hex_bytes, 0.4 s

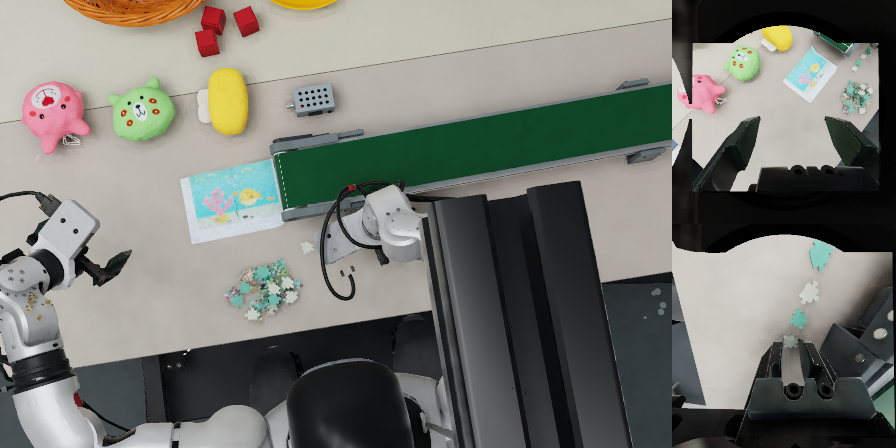R 61 1227 179, 1 100 -1, -39 1 92, 17. L -306 1085 157, 41 77 49, 77 -1 -64, 76. Camera 1240, 0 99 16, 100 0 0

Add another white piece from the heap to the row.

8047FD8048008008009E2800800800800800800130
